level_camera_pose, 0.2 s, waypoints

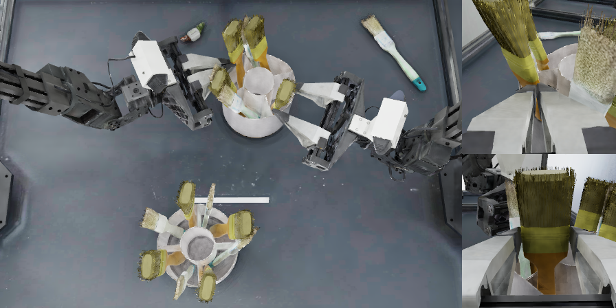R 84 669 279, -92 -16 36, 38 -13 91, 37. L -10 712 352, 90 12 42, 42 -1 -91, 0. Camera 822, 0 96 28, 100 0 0
R521667320408484536538487591037 L498678338590512542542499409000

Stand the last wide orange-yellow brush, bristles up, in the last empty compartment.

R521669319408484536538488592000 L495685336589520541541500409000
